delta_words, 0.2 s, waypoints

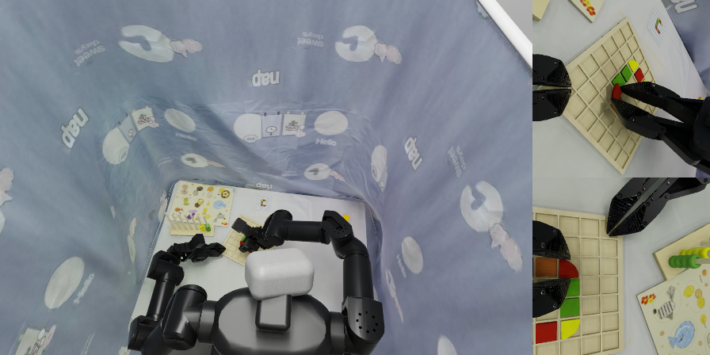R -93 1411 499, -40 89 21, 47 0 88, 24. L -185 1423 479, 74 61 28, 35 1 -94, 0. Camera 1438, 1 85 52, 100 -1 0

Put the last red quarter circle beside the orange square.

R left 2 down 4 near 1 tipaway 0 close 1 L left 2 down 5 near 2 tipnear 1
